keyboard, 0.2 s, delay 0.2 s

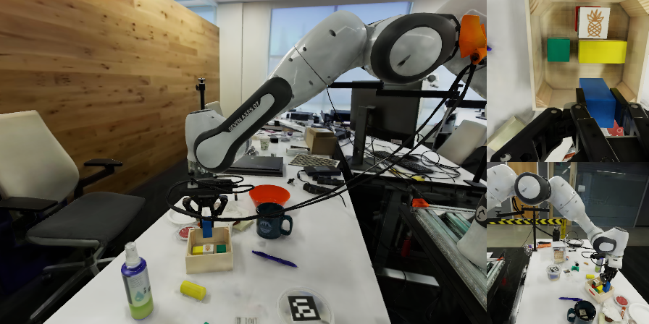R -108 424 630, 2 100 0, -99 2 -14, 30. Camera 523, 0 33 94, 100 -1 0

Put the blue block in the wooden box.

> d3 f13 x30
